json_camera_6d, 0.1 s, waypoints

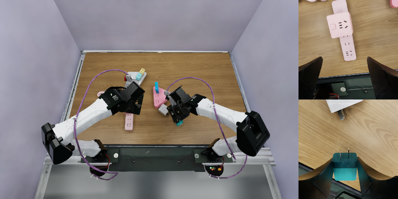R 157 111 938, -24 26 93, 82 -46 34, 39. L -107 38 842, 2 -9 100, 98 21 0, 82. Camera 940, 0 -48 -88
{"right": {"position": [0.157, 0.111, 0.938], "rotation": [-0.515, -0.851, 0.103, 0.822, -0.456, 0.341], "gripper": 0.039}, "left": {"position": [-0.107, 0.038, 0.842], "rotation": [0.207, -0.974, -0.094, 0.978, 0.209, -0.005], "gripper": 0.082}}

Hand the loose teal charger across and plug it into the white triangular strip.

{"right": {"position": [0.126, 0.103, 0.902], "rotation": [-0.438, -0.861, 0.258, 0.844, -0.294, 0.449], "gripper": 0.000}, "left": {"position": [-0.113, 0.053, 0.825], "rotation": [0.399, -0.912, -0.099, 0.916, 0.391, 0.089], "gripper": 0.071}}
